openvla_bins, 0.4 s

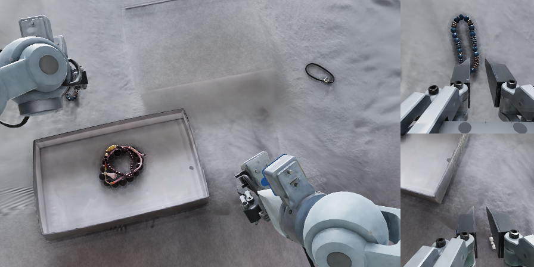R 77 97 800, -31 -7 95, 81 -54 23, 15. L -262 -97 907, -11 -4 99, 97 -20 10, 17. Camera 862, 2 -38 -92

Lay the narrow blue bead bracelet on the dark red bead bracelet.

210 157 125 121 132 125 37 128 128 128 128 128 128 45
